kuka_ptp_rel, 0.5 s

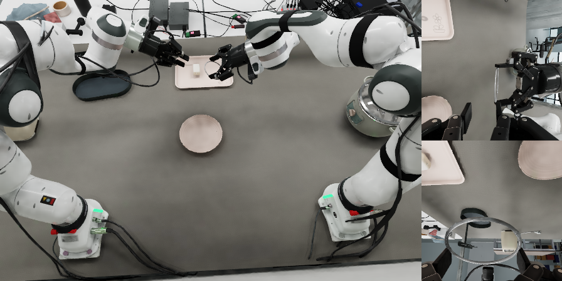R joints 22 17 15 -114 81 147 66, 513 -15 280, 10 83 -55, -99 10 -3, 86. L joints -17 14 -8 -111 -68 121 23, 521 87 320, -12 -84 -53, -5 -52 85, 37. Camera -202 19 1081, 44 -2 -90, -6 -100 -1

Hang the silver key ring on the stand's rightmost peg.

R: PTP_REL {A1 0.36, A2 0.98, A3 0.31, A4 1.23, A5 0.22, A6 0.54, A7 -0.02}
R: GRIP(67.8)
L: PTP_REL {A1 -0.23, A2 0.37, A3 -0.27, A4 0.25, A5 -0.36, A6 0.59, A7 0.33}
L: GRIP(37.1)
